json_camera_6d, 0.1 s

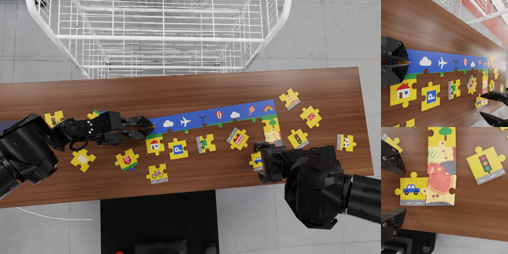R 205 106 883, -10 10 99, 16 98 -8, 59. L -122 0 869, 71 -5 71, 17 98 -10, 6. Camera 929, 9 -12 -99
{"right": {"position": [0.205, 0.106, 0.883], "rotation": [0.981, -0.154, 0.118, 0.164, 0.983, -0.085], "gripper": 0.059}, "left": {"position": [-0.122, 0.000, 0.869], "rotation": [0.688, -0.188, -0.701, 0.165, 0.981, -0.101], "gripper": 0.006}}

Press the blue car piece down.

{"right": {"position": [0.232, 0.101, 0.882], "rotation": [0.982, -0.150, 0.113, 0.159, 0.985, -0.070], "gripper": 0.028}, "left": {"position": [-0.126, 0.004, 0.874], "rotation": [0.699, -0.197, -0.687, 0.169, 0.980, -0.109], "gripper": 0.005}}
